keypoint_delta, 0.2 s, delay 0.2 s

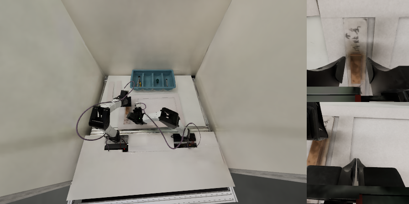R -133 909 441, -9 42 90, 99 1 10, 3. L -261 918 509, -4 86 51, 100 1 6, 55. Camera 968, 1 86 51, 100 -1 0

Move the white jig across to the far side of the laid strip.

R500501499510496503501495501 L498510494499501496508502498
